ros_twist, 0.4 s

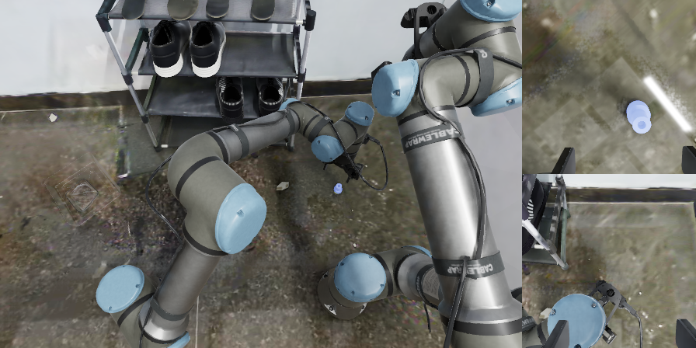R 381 -395 506, 47 1 -88, 3 -100 1, 88. L 384 -340 100, 0 -2 -100, -63 -78 1, 88. Camera -183 -45 993, 55 -2 -84, -4 -100 0

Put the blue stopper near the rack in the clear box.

right_twist: {linear: {x: 0.000, y: 0.000, z: 0.000}, angular: {x: 0.00, y: 0.00, z: 0.00}}
right_gripper: {position: 0.088}
left_twist: {linear: {x: -0.014, y: -0.020, z: -0.019}, angular: {x: 0.02, y: 0.00, z: -0.01}}
left_gripper: {position: 0.088}
